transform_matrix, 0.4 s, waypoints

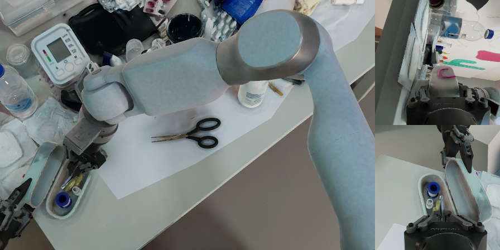R 444 141 40, -10 48 -87, 89 43 13, 8. L 449 220 72, 52 -85 3, 13 12 98, 62. Camera 101 34 1262, 26 -13 -96, -44 -90 0
right matrix: -0.441 0.892 -0.101 0.444 0.763 0.432 0.481 0.141 0.473 0.135 -0.871 0.040; gripper: 0.008
left matrix: 0.846 0.130 0.518 0.449 0.505 0.117 -0.855 0.220 -0.172 0.985 0.034 0.072; gripper: 0.062

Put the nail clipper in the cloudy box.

right matrix: -0.442 0.891 -0.102 0.443 0.762 0.433 0.481 0.142 0.473 0.135 -0.871 0.036; gripper: 0.000
left gripper: 0.021
